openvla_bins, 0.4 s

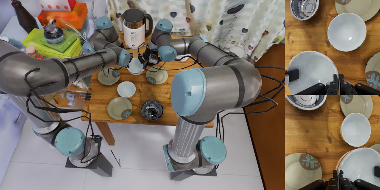R 14 -171 1058, -29 47 83, -96 -19 -22, 4. L -93 -178 1061, 29 50 82, -96 10 27, 5. Camera 981, 1 -51 -86

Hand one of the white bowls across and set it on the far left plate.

128 127 127 128 126 129 96 128 128 128 128 128 128 0
